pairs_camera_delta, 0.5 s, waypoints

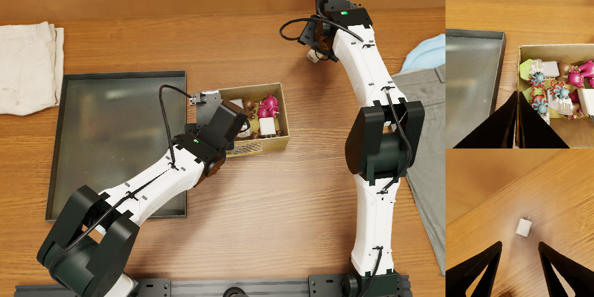R 245 -267 942, 12 -15 98, 88 48 -3, 59. L -33 -54 880, -6 -35 93, 100 -8 3, 5. Camera 898, -1 -34 -94

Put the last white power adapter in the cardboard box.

R: position x=+12 y=-9 z=+43 rotation rx=+2.4 ry=+3.5 rz=+7.1 grip=+1 | L: position x=+0 y=+0 z=+0 rotation rx=+0.0 ry=+0.1 rz=-0.1 grip=-5
